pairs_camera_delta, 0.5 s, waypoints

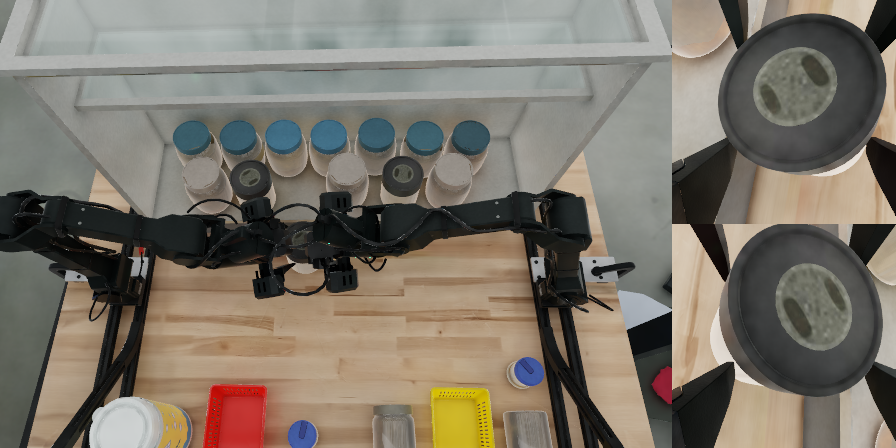R -30 36 978, -53 4 84, -7 -100 0, 70. L -99 45 976, 58 -2 81, 18 98 -10, 70. Camera 1051, -2 -41 -91

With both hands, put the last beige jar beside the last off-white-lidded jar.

R: position x=-11 y=-86 z=-43 rotation rx=-0.5 ry=+0.6 rz=+2.5 grip=-1 | L: position x=-6 y=-93 z=-42 rotation rx=+0.6 ry=+2.6 rz=+2.2 grip=-2
